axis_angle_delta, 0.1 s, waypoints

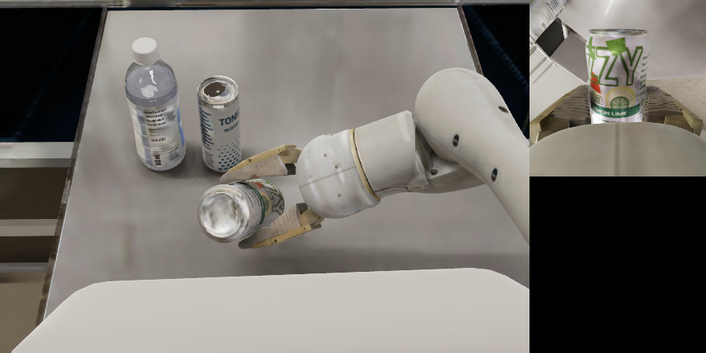R 484 21 103, 0 88 -48, -78 -30 -55, 62. Camera -5 12 756, 64 -3 -77, -4 -100 0

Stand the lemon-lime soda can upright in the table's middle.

position: -0.7 -2.2 -0.1; rotation: 0.57 0.50 -0.65 8.9; gripper: 5.7
